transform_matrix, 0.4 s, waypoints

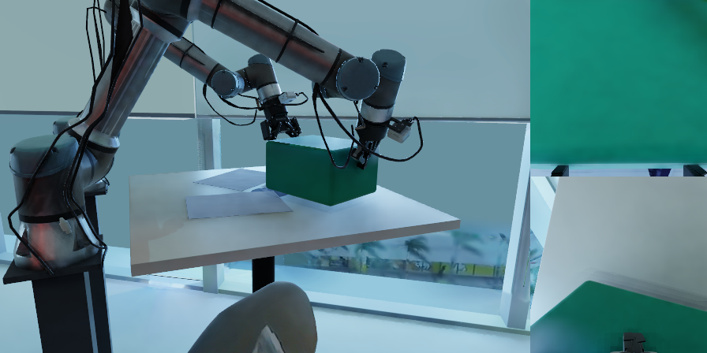R 741 -236 124, 20 53 -82, -84 -33 -42, 0. L 639 27 127, 17 -38 -91, -93 -37 -2, 87. Camera 131 -1109 331, 34 91 -23, 94 -35 0
right matrix: 0.500 -0.843 0.200 0.741 -0.777 -0.334 0.533 -0.236 -0.382 -0.422 -0.822 0.124; gripper: 0.000
left matrix: 0.325 -0.930 0.170 0.639 -0.849 -0.366 -0.381 0.027 0.416 -0.020 -0.909 0.127; gripper: 0.087

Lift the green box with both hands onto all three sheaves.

right matrix: 0.502 -0.842 0.197 0.719 -0.773 -0.335 0.539 -0.204 -0.388 -0.423 -0.819 0.124
left matrix: 0.319 -0.932 0.175 0.619 -0.846 -0.363 -0.390 0.053 0.427 -0.024 -0.904 0.131; gripper: 0.088
